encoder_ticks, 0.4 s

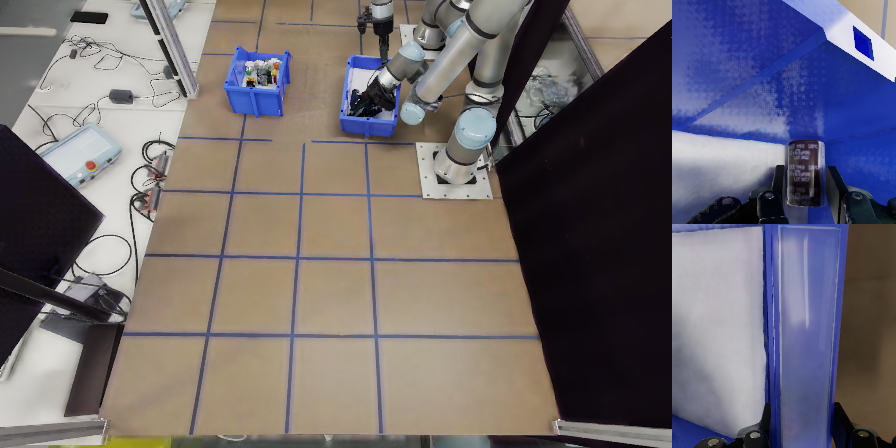R joints 112 -99 131 -116 -76 30, 240 -59 133, -20 18 -96, -14 -98 -15, 42. L joints -114 -101 -151 13 113 -115, 365 180 71, 57 17 -80, 80 9 59, 31. Camera 461 1137 1031, -3 -47 -88, -100 0 3
3328,923,3536,728,1179,2384,42,754,900,325,2194,3337,735,31

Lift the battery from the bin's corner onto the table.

3328,923,3536,727,1179,2384,1,766,863,330,2232,3332,747,29
